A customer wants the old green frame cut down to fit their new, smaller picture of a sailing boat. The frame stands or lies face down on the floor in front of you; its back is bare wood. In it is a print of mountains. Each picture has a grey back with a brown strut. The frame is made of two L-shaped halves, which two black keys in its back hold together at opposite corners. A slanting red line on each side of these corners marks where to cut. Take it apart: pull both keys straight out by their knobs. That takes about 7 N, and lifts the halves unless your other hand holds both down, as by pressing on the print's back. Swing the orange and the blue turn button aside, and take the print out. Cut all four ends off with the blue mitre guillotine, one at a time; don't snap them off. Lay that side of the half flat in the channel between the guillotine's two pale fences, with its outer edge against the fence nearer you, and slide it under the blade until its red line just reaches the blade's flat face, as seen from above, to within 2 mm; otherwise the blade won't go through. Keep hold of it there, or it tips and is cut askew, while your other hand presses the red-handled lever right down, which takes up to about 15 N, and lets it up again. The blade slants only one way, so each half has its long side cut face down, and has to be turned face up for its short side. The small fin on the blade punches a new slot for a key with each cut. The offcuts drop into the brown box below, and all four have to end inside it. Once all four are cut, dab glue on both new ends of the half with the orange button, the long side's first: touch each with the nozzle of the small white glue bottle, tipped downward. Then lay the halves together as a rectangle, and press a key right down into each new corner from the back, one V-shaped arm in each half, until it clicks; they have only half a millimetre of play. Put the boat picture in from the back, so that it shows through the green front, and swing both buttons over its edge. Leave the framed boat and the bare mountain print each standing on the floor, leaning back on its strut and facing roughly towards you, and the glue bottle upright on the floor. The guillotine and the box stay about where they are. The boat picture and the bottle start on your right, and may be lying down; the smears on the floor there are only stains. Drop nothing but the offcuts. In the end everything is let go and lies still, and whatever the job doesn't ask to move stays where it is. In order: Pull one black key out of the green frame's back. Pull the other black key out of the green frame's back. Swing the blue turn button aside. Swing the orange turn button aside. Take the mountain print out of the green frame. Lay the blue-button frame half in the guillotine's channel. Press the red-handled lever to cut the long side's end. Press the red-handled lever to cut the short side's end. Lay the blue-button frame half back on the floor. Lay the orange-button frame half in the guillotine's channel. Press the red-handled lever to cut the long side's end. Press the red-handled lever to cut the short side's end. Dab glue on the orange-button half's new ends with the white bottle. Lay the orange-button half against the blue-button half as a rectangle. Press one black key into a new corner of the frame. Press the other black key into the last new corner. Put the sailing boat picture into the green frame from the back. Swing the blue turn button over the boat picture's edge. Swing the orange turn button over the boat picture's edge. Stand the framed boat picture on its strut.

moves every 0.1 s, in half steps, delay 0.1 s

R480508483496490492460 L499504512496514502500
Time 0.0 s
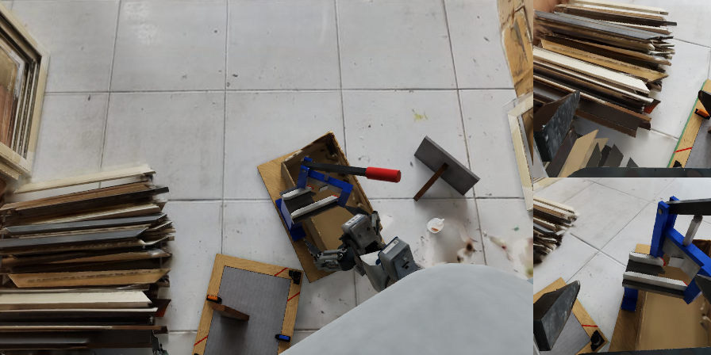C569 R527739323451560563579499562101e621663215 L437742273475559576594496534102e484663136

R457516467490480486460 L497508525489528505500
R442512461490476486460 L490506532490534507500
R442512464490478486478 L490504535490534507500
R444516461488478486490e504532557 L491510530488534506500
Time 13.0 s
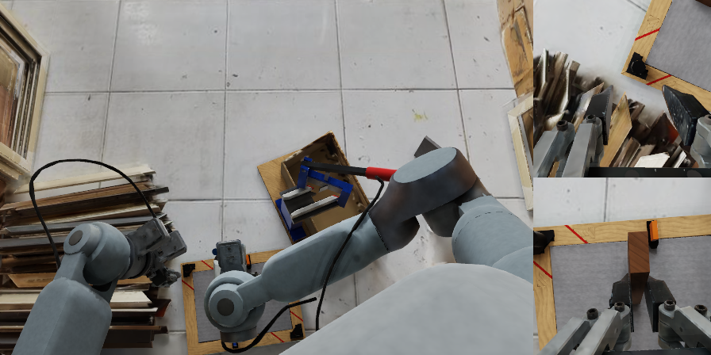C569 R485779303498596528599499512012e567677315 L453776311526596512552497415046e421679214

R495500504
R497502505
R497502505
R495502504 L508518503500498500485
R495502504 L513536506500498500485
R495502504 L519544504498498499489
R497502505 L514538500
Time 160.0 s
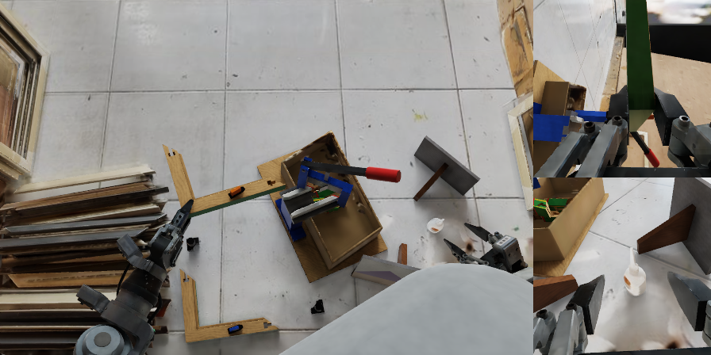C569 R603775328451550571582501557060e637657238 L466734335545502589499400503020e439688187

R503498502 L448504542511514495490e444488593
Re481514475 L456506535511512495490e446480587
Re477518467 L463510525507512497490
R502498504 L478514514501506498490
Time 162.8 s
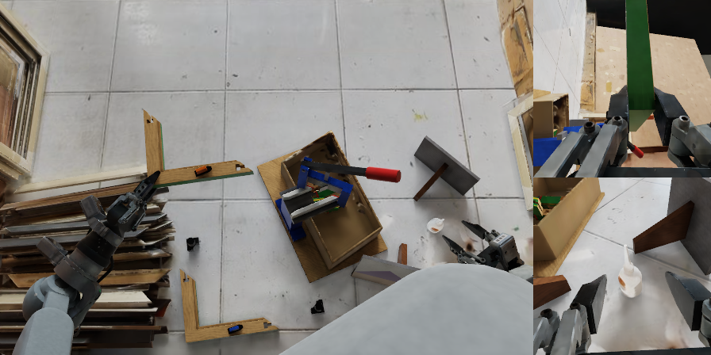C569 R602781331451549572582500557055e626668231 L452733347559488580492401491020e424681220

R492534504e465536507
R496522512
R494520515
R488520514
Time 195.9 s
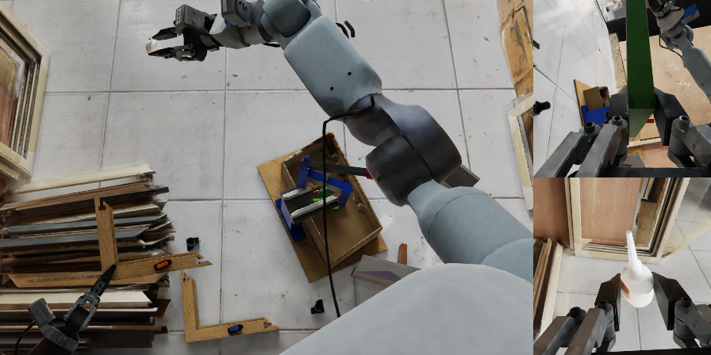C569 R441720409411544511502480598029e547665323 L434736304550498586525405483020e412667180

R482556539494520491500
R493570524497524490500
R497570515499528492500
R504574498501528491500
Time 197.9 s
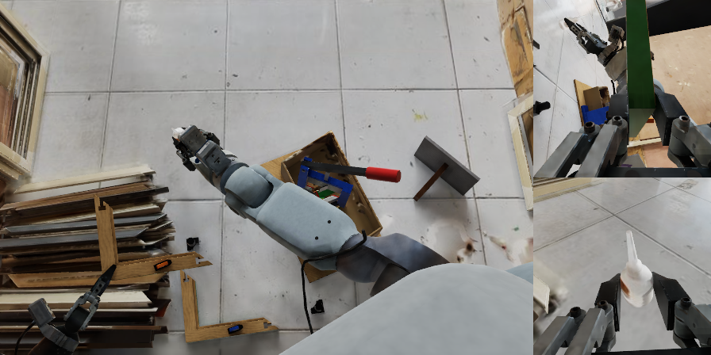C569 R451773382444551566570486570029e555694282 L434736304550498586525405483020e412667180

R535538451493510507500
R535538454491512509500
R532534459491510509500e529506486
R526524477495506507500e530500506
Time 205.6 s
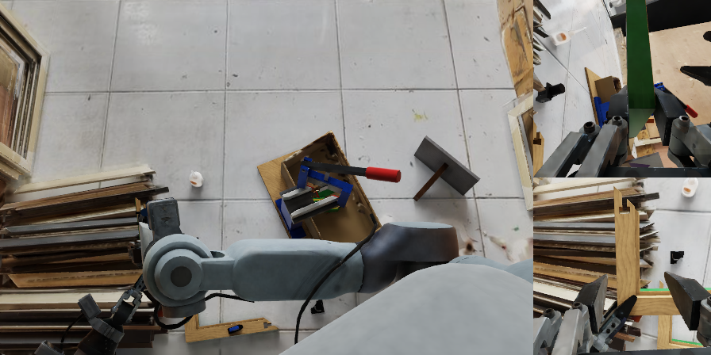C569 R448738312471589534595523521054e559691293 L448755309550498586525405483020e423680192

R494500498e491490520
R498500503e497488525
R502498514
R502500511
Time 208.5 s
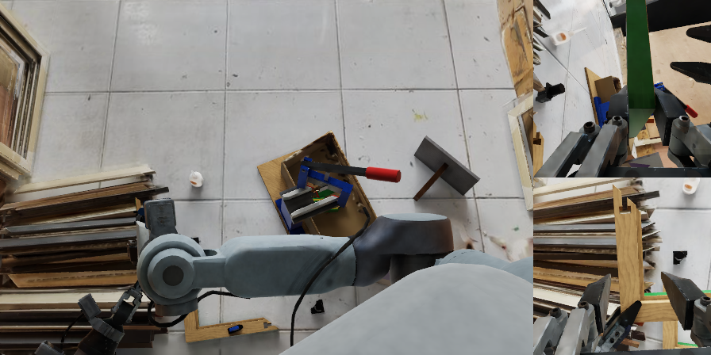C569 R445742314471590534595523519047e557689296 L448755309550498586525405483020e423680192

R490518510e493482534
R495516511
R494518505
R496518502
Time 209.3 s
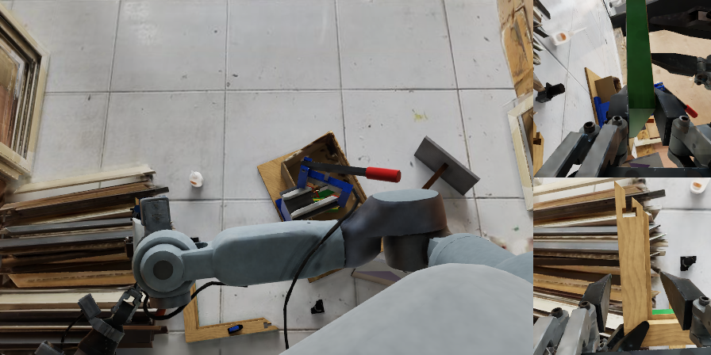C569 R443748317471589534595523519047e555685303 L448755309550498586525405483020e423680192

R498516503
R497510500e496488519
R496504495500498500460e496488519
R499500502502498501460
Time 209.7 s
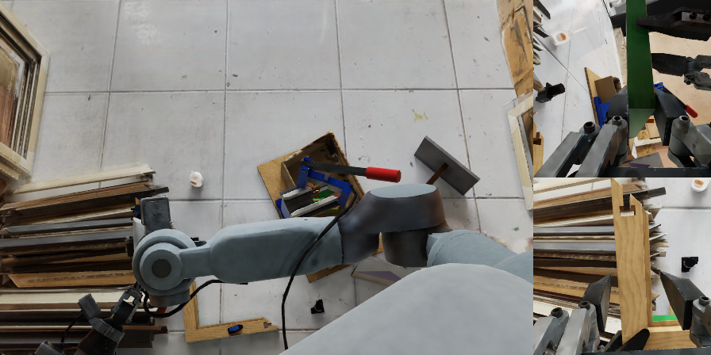C569 R442750317471590534595523519036e554684304 L448755309550498586525405483020e423680192

R501502498500500500465
R501502498500500500472
R501502498500500500471
R501502498500500500471
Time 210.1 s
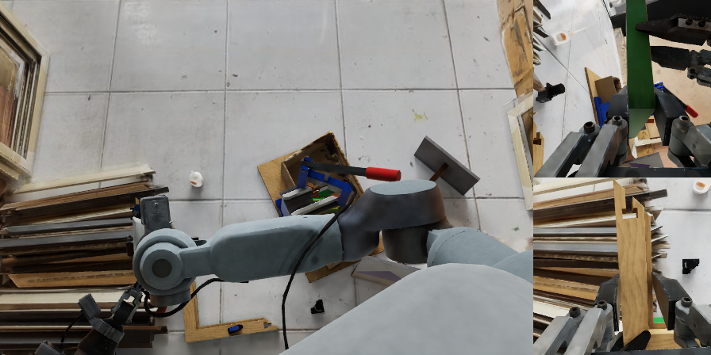C569 R442750317471589534595524520030e554683305 L448755309550498586525405483020e423680192

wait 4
L500500500500500500526
L500500500500500500526
L500500500500500500523
L500500500500500500508
hold
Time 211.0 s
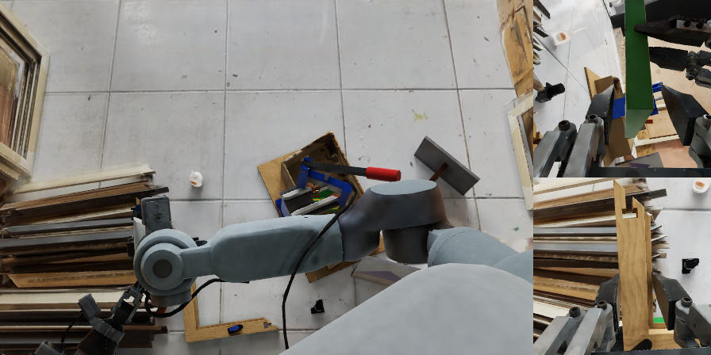C569 R442750317471589534595523519030e555683305 L448755309550498586525405483045e423680192

hold
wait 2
L486500478
L474500457
L467506442
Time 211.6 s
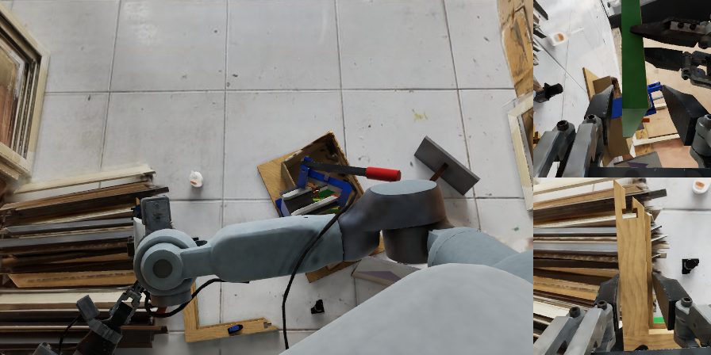C569 R442750317471589534595523519030e555683306 L446754305551497586524405482045e422679190

Re496486519 L468508441
R529498491493486495490e523478536 L465506453501508513500
R556494490490474490490 L461508462504516525500
R567492491488472489490 L460504484506518529500
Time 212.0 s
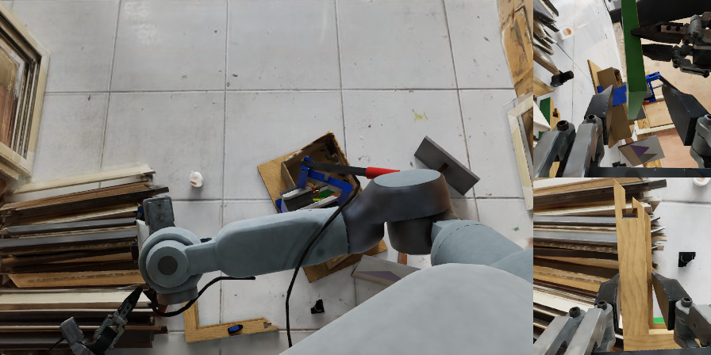C569 R449751315472592527594520527030e559680310 L440754295556500583531407479045e419676188

R560488484486472492490 L463506496504520530500
R561484487486472492490 L469504502504520530500
R562484488485472490490 L465500507505520531500
R561484487484474488490 L471502506505520531500
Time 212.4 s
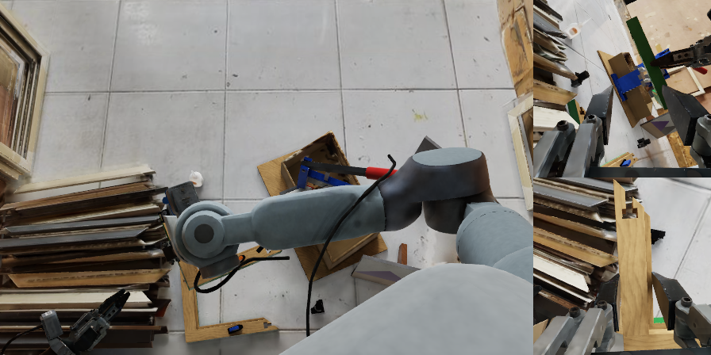C569 R462750310476597510588517545030e570675317 L434755295567510574546416470045e414672194

R561486489484474488490e533454543 L471502509506520529500
R534490500500450493490e512442552 L473504508506520529500
R509494509517424497490 L473504510505520531500
R499496502518416498490 L474502509504522530500
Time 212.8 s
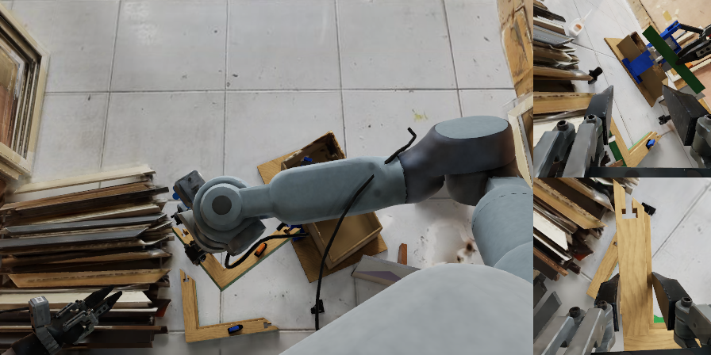C569 R470749308480598501566513574030e572662327 L430756297574522563557429459045e409668200

R502498504518416498490 L474500509506522529500
R505498513521416498490e411306601 L475500507506520529500
R511498523524414497490 L476502503505520528500
R510500517524416497490 L478498504506522529500
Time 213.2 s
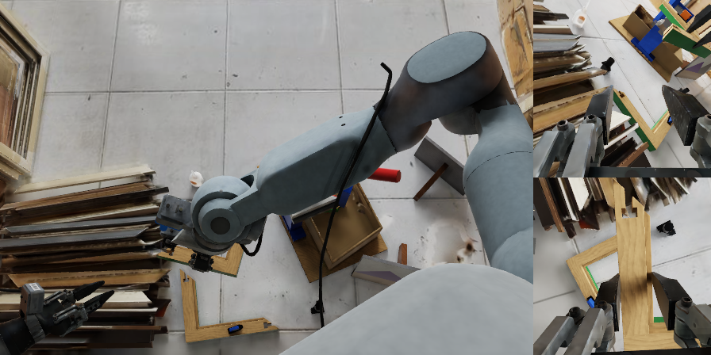C569 R469748308479598500509502600030e560637340 L425757297577536552563443447045e405664204

R511500513522416496490e420388512 L481496506506524529500
R507498507520416497490e421398501 L479494505508522527500
R505498511520416497490 L480494503508522527500
R507500510520416497490 L480494501505522528500
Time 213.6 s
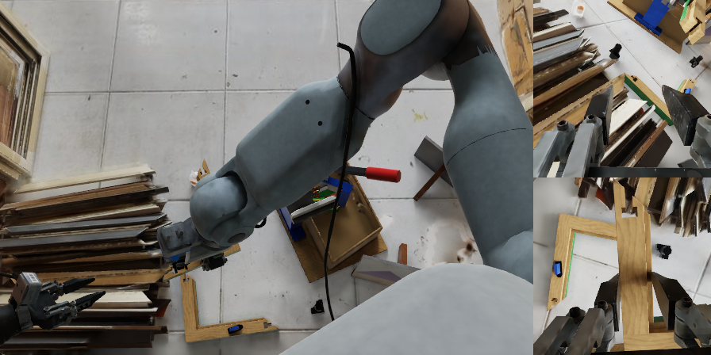C569 R470749309479598501449488585030e544616342 L420757297576550541563459434045e401658207

R503498510520418499490 L482490502508522527500
R525518506510440497490 L483488503508524527500
R548536497499460492490 L484488501508524527500
R561546497497466490490 L485484507508522527500
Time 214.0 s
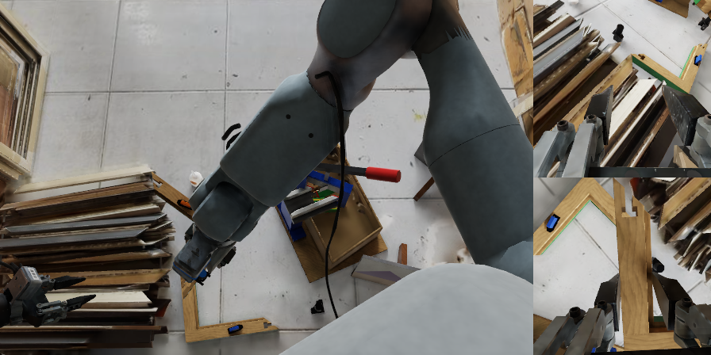C569 R475752308481598498416485552030e535607340 L416755297571563532558474422045e398652207

R554544496496466495490e517528507 L485484504508522527500
R557544492496464495490e528538512 L485480507508524527500
R557544489496468495490 L484480508508524527500
R554542486495466497490 L484478508508522527500
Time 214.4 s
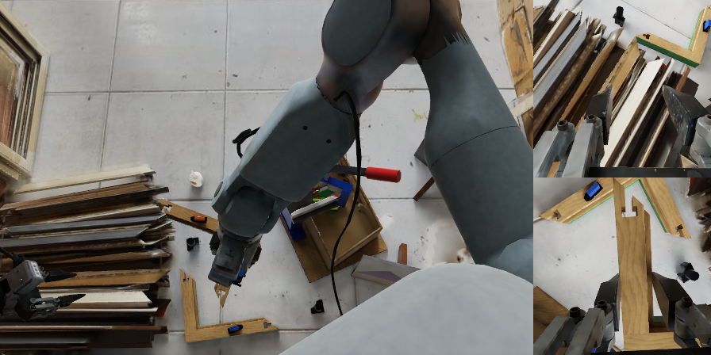C569 R486761307485599491405488528030e537612340 L412752298561576524548489413045e395646206

R559544490498464496490e517532504 L484478508508522527500
R557546492499466494490e523542506 L493484507506514516500
R552546485496470495490 L504492505502504504500
R526528494497482498490
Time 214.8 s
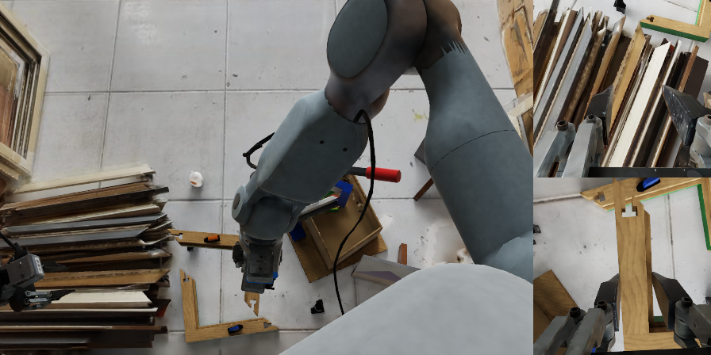C569 R496770304491599486400491502030e539618341 L410749299554582521540497408045e393642205

R524528497496486495490e516532502
R521532498496484495490e520540502
R522536493496488495490
R510520497498492499490
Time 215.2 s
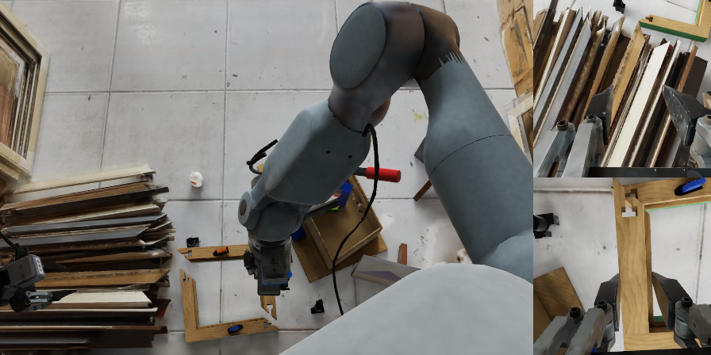C569 R502776304496599483400495492030e540624340 L410749299554582521540497408045e393642205

R504518501498496499490e514526500
R504520501498496496490e520534499
R501520498
R494516498497500498490
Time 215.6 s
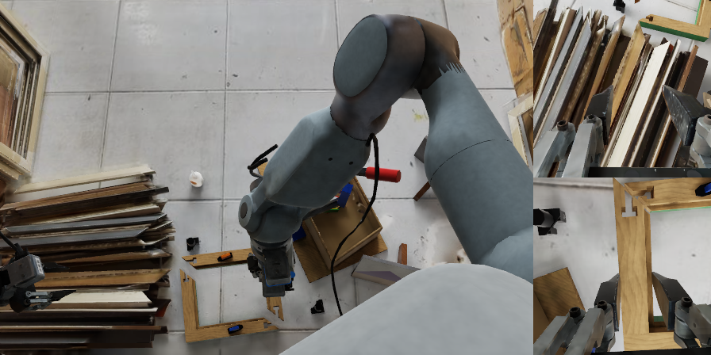C569 R503780303499598482401497488030e542629340 L410749299554582521540497408045e393642205

R497514500
R496514502498498499490e517526497
R498514499497498498490e523530499
R498514496
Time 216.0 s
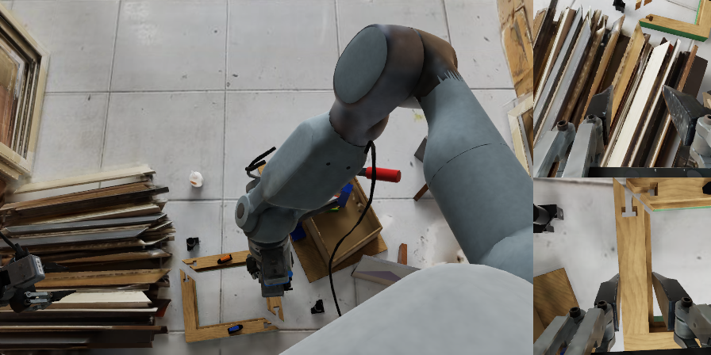C569 R504783303502598481401499487030e543633339 L410750299554582521540497408045e393642205

R494506501
R496500502
R494498501
R496498499
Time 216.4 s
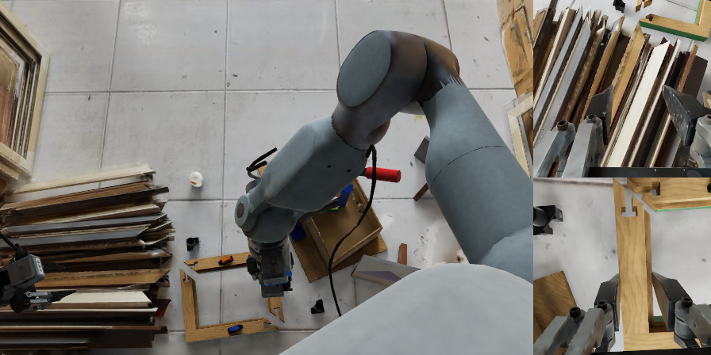C569 R503784303502598480401499487030e544635339 L410750299554582521540497408045e393642205

R496498499
R496498499
R496498499
R497498500
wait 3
R497514500
R497524498
R500520497
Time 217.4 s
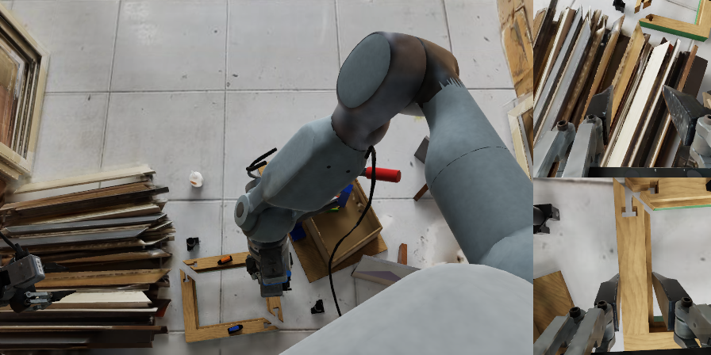C569 R503786303501598480401499487030e544637338 L410750299554582521540497408045e393642205

R500518497e513528495
R498520499e519532494
R501520496
R498514499
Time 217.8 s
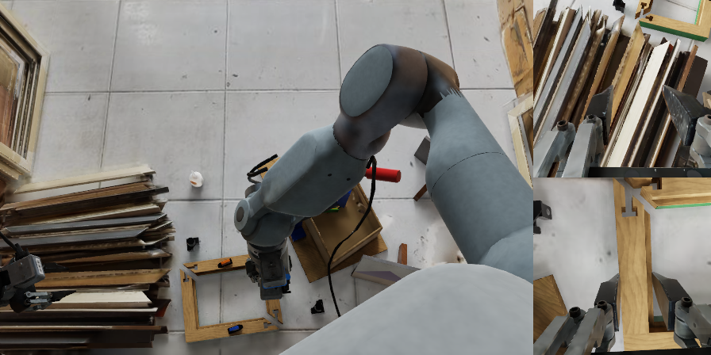C569 R503789303501598480401499487030e545641337 L410750299554582521540497408045e393642205

R497508498
R491502491
R489500487e512518496
R491500489e515520496
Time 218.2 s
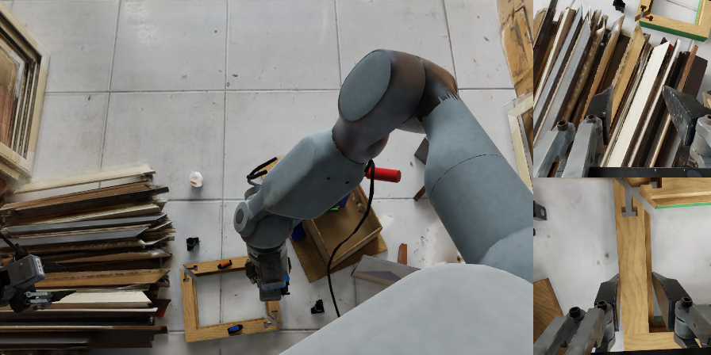C569 R502791302502598481401499486030e546643337 L410750299554582521540497408045e393642205

R495502489
R500500497
R500500500
hold
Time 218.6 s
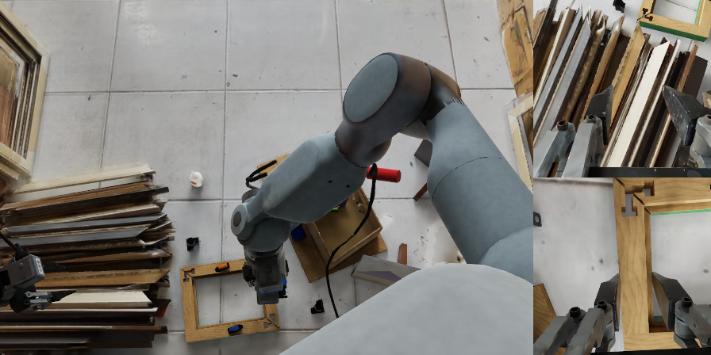C569 R501791301501598480401499487030e547645336 L410750299554582521540497408045e393642205

hold
R501500498
R500500497
R498500496
R498500496e512512496
R498500496e515514496
R501502496
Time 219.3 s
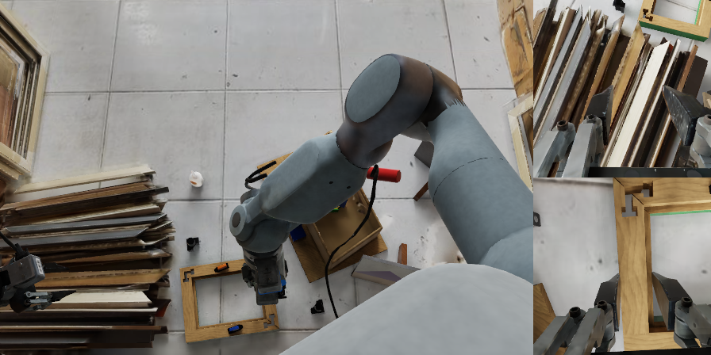C569 R501791301501598480401499487030e548645336 L410750299554582521540497408045e393642205

hold
hold
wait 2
R500500500500500500516
R500500500500500500516
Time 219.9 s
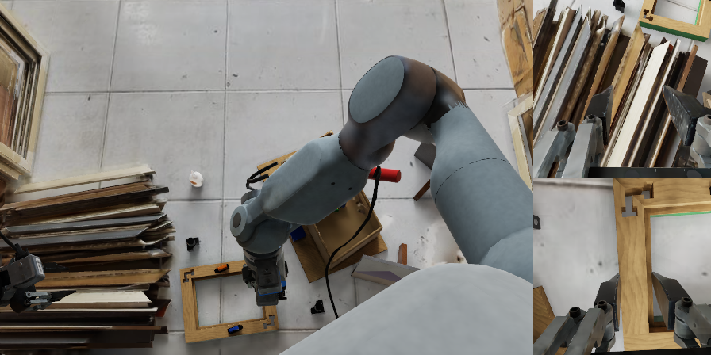C569 R501791300501598480401499487030e549646336 L410750299554582521540497408045e393642205

R500500500500500500513
hold
hold
hold
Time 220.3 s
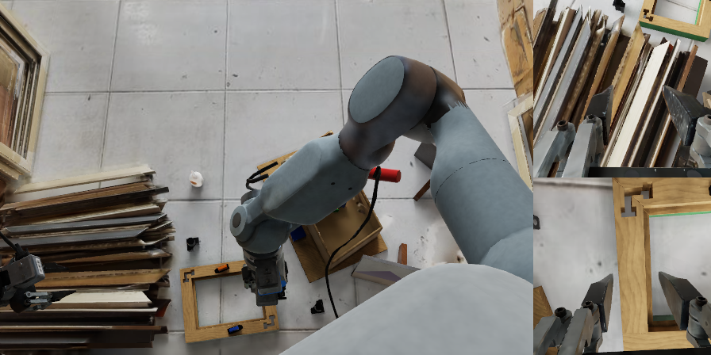C569 R501791300501598480401499487044e550645337 L410750299554582521540497408045e393642205

hold
R500472500
R500444500
R506430495503514500500 L522512513499504509500
R516432484507528497500 L545524527496508519500
R530448472504534498500e565486512 L567522537495512521500
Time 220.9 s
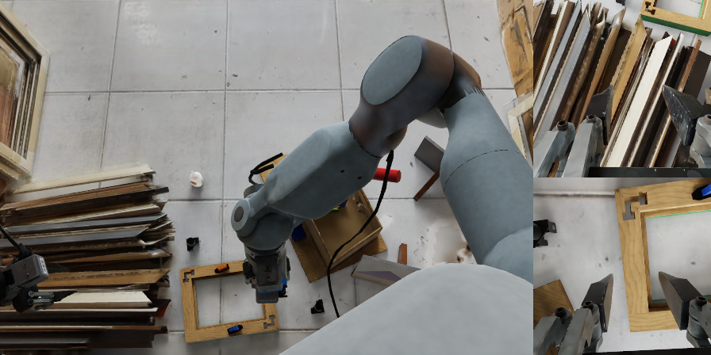C569 R504780300501599484400501498044e556640339 L412753301547586518539498408045e394643207

R529458469504534501500e571498506 L566520539494514523500
R537472472502536501500 L561522536494512523500
R535476468498534503500 L565524536495512521500
R535484478498536503500 L562526534495512521500
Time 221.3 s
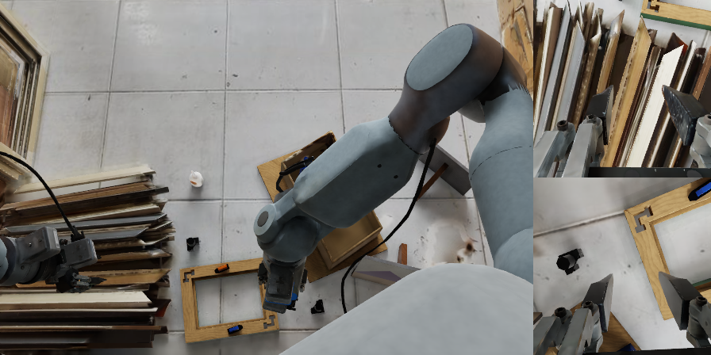C569 R511773296496599487403500524044e570639340 L424759307533594510532499405045e396646217

R534488480497536505500 L561526536496512519500
R533492484494536505500 L559524534495510518500
R531496488494536505500 L557524533495510518500
R526498491494536505500 L556524535496510517500e536530560
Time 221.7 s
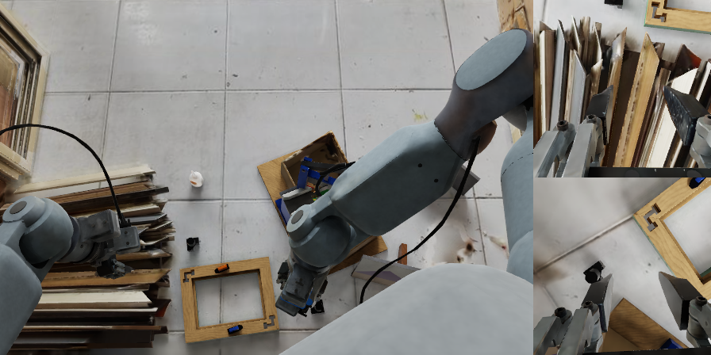C569 R517772294489598486413497549044e585640337 L436765314520598505525500403045e401650229

R527500490492534504500 L553526533495508514500e540532558
R526500494493536503500 L559528532495504511500
R523500495493536503500 L554528531495504514500
R521502495493536500500 L552528530495506514500
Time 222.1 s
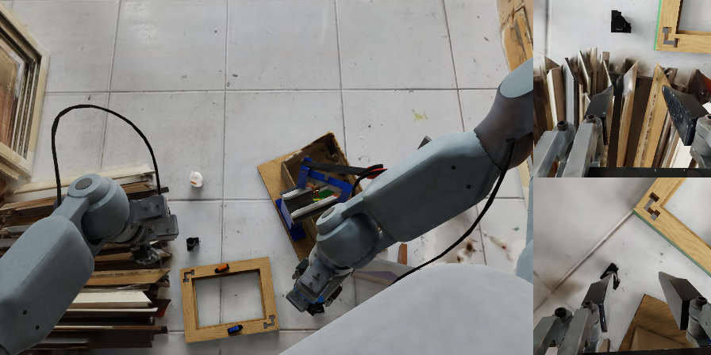C569 R522772293483597485426498567044e597641333 L446769320511599502521499402045e408655240

R517502497494534498500 L546526528495504511500
R508500499497520500500 L528516520498502506500
R507500497498516499500 L517518514498502506500
R505500496498518499500 L515522513497502508500
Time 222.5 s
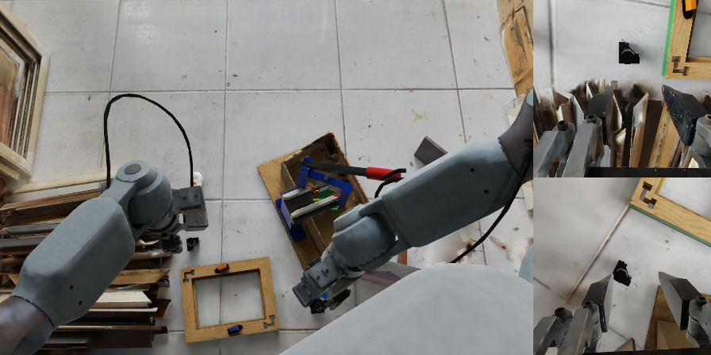C569 R526773293481597486442501582044e604643329 L454774325504600499518499402045e417658251

R505500496498518499500 L524522512497502505500
R507500497498514499500 L514518508
R504498498498510499500e497492505 L507514505498500503500
R507498497501520496500e499498502 L503508502
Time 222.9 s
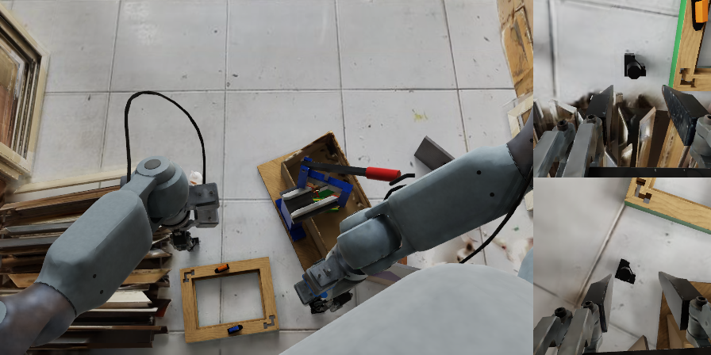C569 R527773292481597487452502588044e607644327 L459777328502600498517498401045e421660254

R508498496502530494500 Le508512496
R508498489501534491500 L497502498e504512491
R508498489504534491500
R501502488507530490500
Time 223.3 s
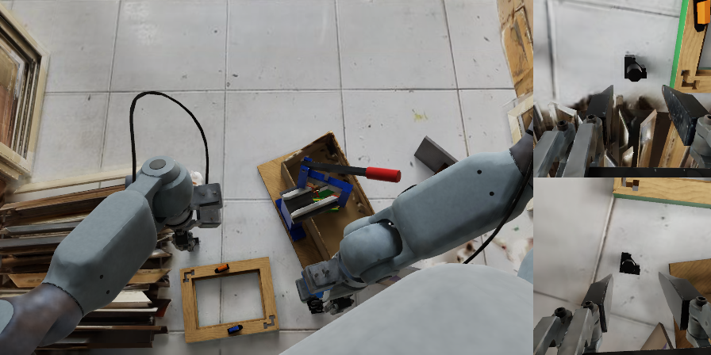C569 R529772292484599494475502597044e606645327 L459778327501600498516497401045e423661254

R504508488508528489500
R500504493506516495500
R499500494e476496513
R502502494e482492512
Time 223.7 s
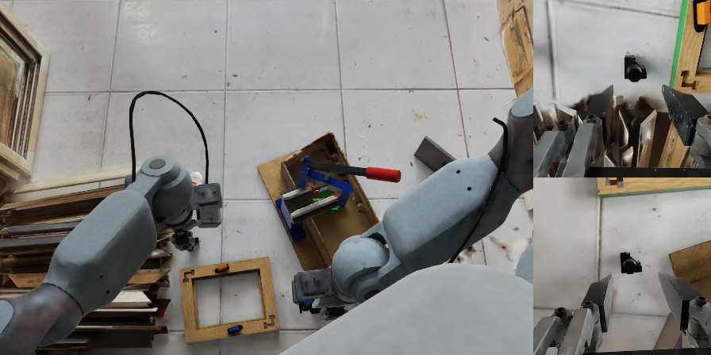C569 R529773290488599500488499599044e600646330 L459778327501600497516497401045e423661254

hold
hold
hold
R500520500500498500489 L499520502500500500487
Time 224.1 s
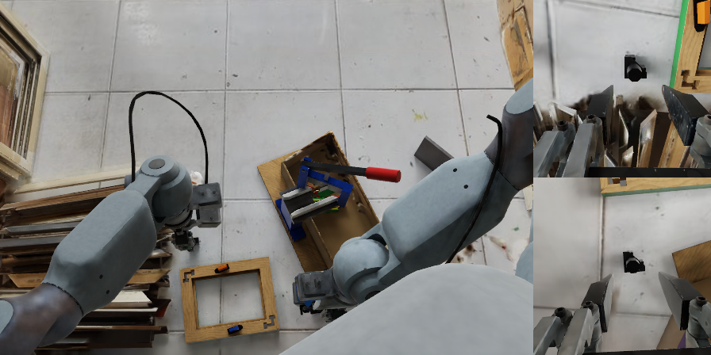C569 R529773290488599500488499599044e598646331 L459778327501600497516497401045e423662254

R500536500500498500489 L499536502500500500487
R504540501500500497492 L500540500500500500491
R507532497e457500516 L498532499
R502518497e454488524 L497518500
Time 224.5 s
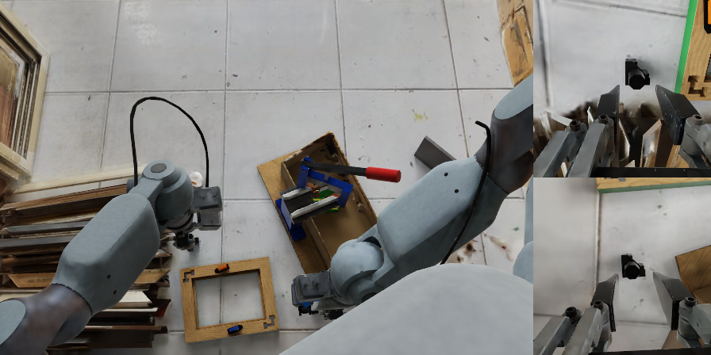C569 R529780290489599499488500599033e595647332 L459784328501600497516497401034e426664255

R502514504 L500514500
R504516505 L503514502
R502518501e468496511 L503518500
R502518497e461494514 L500516500
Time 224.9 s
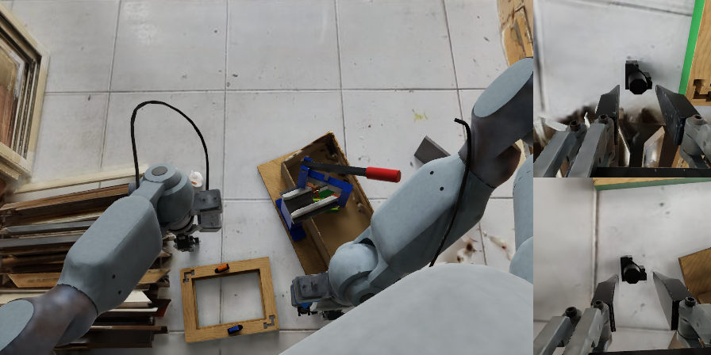C569 R529783290489599499488499599033e589647334 L459787328501600497516497401034e428666255

R502514504 L500516500
R504514505 L502516501e515514496
R503512500 L502512501e512514496
R502506497500498500467e477494508 L503506500500500500467
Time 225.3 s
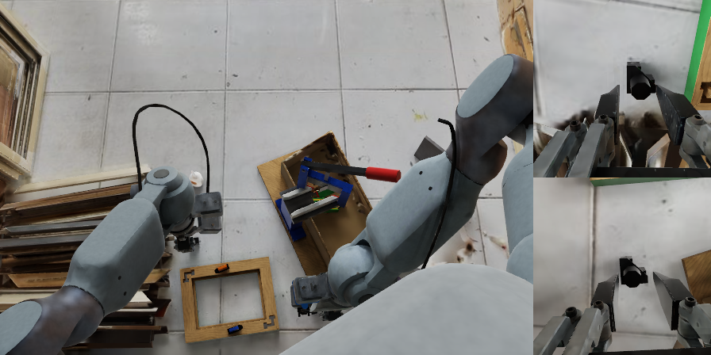C569 R529785291489599500488499599033e584647335 L458790327501600497516497401034e429667254

R502502497500498500467e479492509 L502500501500500500467
R500500503500500500478 L503500502500500500478
R500500500500500500486 L503500500500500500486
R501500498500500500486 L503500500500500500486
